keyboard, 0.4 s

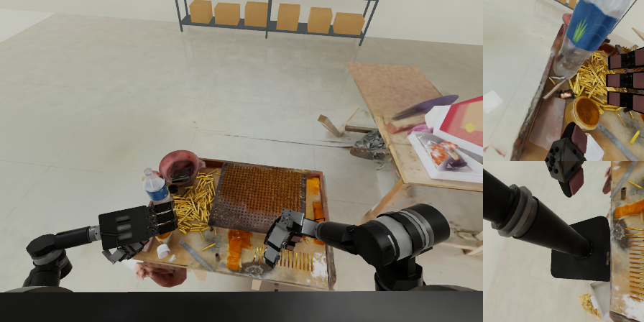R 99 654 185, -90 44 9, 43 90 -5, 117, tips -38 84 168, 68 210 227, 66 238 202, 65 257 170. L -317 807 333, 56 77 -31, -50 2 -86, 85, tips -27 -96 160, -3 -185 191, -9 -207 165, -8 -225 135. Base. Camera 893, 0 77 64, 100 -1 0

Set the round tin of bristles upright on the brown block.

L> d9 f28 w14 i1 e1 x1
